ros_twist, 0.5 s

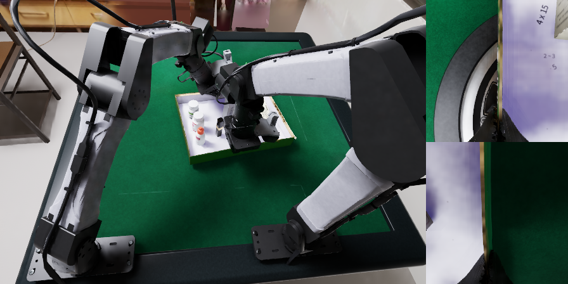R 235 -122 41, -3 0 -100, -98 -17 3, 3. L 461 -91 32, 7 -51 -86, -98 -17 3, 3. Camera -69 3 557, 54 -10 -84, -9 -99 7

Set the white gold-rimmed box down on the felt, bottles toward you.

right_twist: {linear: {x: -0.004, y: -0.093, z: 0.028}, angular: {x: 0.02, y: -0.03, z: 0.49}}
right_gripper: {position: 0.001}
left_twist: {linear: {x: -0.011, y: -0.016, z: 0.032}, angular: {x: -0.02, y: -0.03, z: 0.46}}
left_gripper: {position: 0.000}
